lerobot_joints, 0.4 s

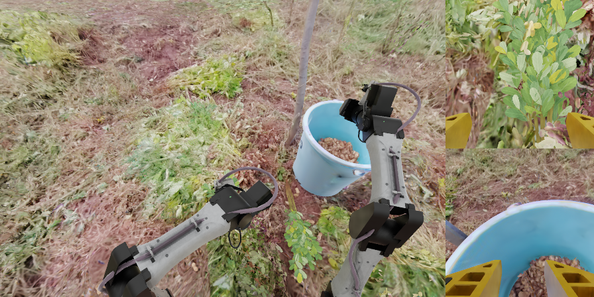R joints -20 113 129 -40 0 14, 541 -391 398, 89 -23 -40, -34 -91 -23, 32. L joints -57 85 80 -71 -32 -64, 251 61 220, 55 15 -82, 27 -96 1, 74. Camera -106 78 876, 69 -1 -72, -2 -100 0
{"right_j1.pos": -19.6, "right_j2.pos": 112.6, "right_j3.pos": 128.7, "right_j4.pos": -40.0, "right_j5.pos": -0.3, "right_j6.pos": 14.3, "right_grip.pos": 34, "left_j1.pos": -57.2, "left_j2.pos": 84.9, "left_j3.pos": 80.0, "left_j4.pos": -70.8, "left_j5.pos": -31.5, "left_j6.pos": -64.1, "left_grip.pos": 79}

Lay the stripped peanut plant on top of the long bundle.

{"right_j1.pos": -19.6, "right_j2.pos": 112.6, "right_j3.pos": 128.7, "right_j4.pos": -40.0, "right_j5.pos": -0.3, "right_j6.pos": 14.3, "right_grip.pos": 34, "left_j1.pos": -57.7, "left_j2.pos": 83.5, "left_j3.pos": 81.8, "left_j4.pos": -69.8, "left_j5.pos": -32.4, "left_j6.pos": -62.9, "left_grip.pos": 80}
